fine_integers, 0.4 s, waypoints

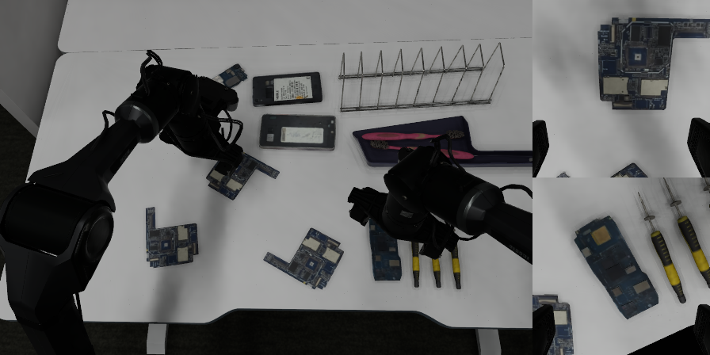R 247 -133 104, 4 -3 -100, -48 -88 1, 93. L 387 184 95, 5 -3 -100, -50 -86 0, 94. Camera -4 4 858, 41 9 -91, 4 -100 -8
24664,-13304,10393,30245,-7738,654,9319,38750,18385,9539,30149,-8123,868,9359

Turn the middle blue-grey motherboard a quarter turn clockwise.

done
